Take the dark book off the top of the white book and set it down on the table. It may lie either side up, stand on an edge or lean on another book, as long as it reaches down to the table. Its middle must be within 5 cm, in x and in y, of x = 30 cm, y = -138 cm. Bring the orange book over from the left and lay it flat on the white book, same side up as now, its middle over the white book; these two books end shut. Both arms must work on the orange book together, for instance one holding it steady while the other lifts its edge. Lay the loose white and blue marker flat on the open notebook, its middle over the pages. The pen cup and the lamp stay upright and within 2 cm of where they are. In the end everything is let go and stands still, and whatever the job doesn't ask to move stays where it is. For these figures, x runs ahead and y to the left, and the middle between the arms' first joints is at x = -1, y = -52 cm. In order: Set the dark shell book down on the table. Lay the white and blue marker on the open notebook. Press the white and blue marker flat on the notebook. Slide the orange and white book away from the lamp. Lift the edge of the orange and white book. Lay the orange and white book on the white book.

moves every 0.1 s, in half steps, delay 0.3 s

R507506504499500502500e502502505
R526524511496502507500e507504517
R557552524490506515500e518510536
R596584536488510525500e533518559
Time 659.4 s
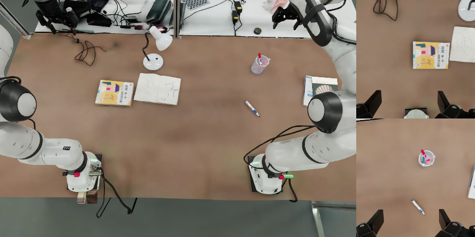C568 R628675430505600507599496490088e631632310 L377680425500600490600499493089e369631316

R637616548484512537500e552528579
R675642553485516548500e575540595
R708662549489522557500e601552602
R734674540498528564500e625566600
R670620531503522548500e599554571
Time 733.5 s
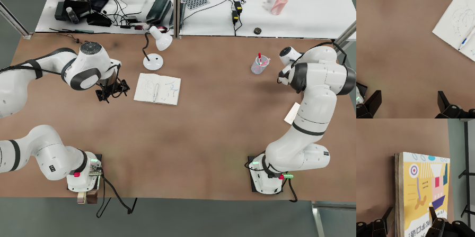C568 R723781427574565484563424484060e642660353 L428729367502600497591500543089e344633288

R452412463497508510500
R460448460497508510500
R464482460496506509500
R470514461496506509500
R472532462495506506500
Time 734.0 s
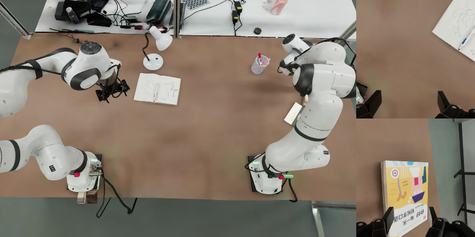C568 R719761428575564483562423483060e639652346 L428729367502600497591500543089e344633288

R473536464495508506500
R475532470496508507500
R478524476497506505500
R487512487
R495504493
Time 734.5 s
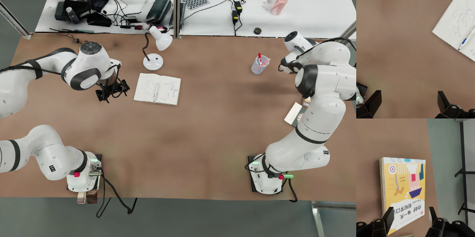C568 R717758426573566482563425483060e639649343 L428729367502600497591500543089e344633288

hold
hold
R502496501
R502496501
R502496501
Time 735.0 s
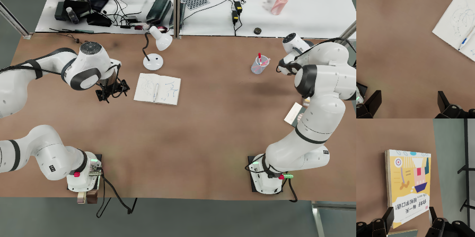C568 R715761423572567480565426483060e638649343 L428729367502600497590500543089e344633288

R502496501
R502496501
hold
hold
hold
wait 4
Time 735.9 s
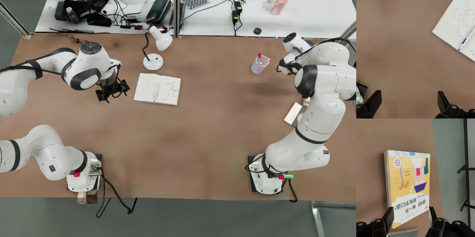C568 R715761423572567480564426482060e638648343 L428729367502600497591500543089e344633288

hold
hold
hold
hold
hold
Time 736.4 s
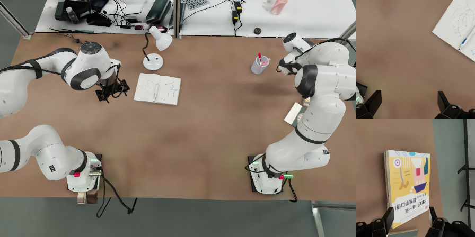C568 R715761423572567480564426482060e638648343 L428729367502600497590500543089e344633288

hold
hold
hold
hold
hold
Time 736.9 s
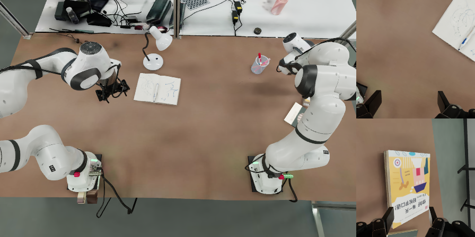C568 R715761423572567480564426482060e638648343 L428729367502600497590500543089e344633288

done
